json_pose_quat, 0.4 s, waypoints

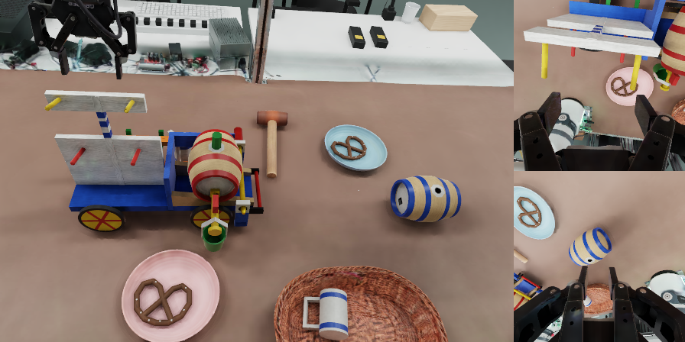R 450 -536 327, -14 30 -94, -65 -75 -14, 26. L 400 372 406, -19 8 -98, 8 -99 -10, 74. Camera -107 182 745, 65 -14 -75, -9 -99 10
{"right": {"position": [0.450, -0.536, 0.327], "rotation": [0.118, -0.928, 0.333, 0.117], "gripper": 0.026}, "left": {"position": [0.400, 0.372, 0.406], "rotation": [0.045, -0.993, -0.047, 0.094], "gripper": 0.074}}

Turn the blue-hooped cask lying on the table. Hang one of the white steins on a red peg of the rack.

{"right": {"position": [0.420, -0.525, 0.285], "rotation": [0.159, -0.886, 0.415, 0.136]}, "left": {"position": [0.363, 0.324, 0.378], "rotation": [0.047, -0.993, -0.039, 0.105]}}
